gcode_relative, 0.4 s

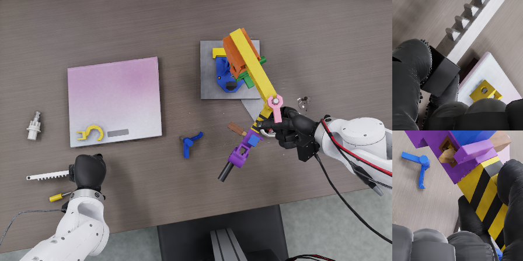R 410 -105 223, 48 88 0, -3 1 100, 23, tips 12 -123 195, 15 -160 189, -3 -123 118, 10 -123 107, 23 -120 99. L 379 351 46, 2 23 -97, 100 -3 1, 16, tips -16 128 194, -18 152 192, -27 122 116, -12 121 111, 6 120 104. Camera 347 50 1167, 8 -1 -100, -16 -99 0

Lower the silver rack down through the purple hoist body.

T1 G91 G1 X0.0 Y0.0 Z0.0 A0.0 B0.0 C0.0 S30.0
T1 M100 (thumb) -1.3 1.1 0.7
T1 M100 (index) -1.0 -2.1 1.2
T2 G91 G1 X0.0 Y0.0 Z0.0 A0.0 B0.0 C0.0 S0.0
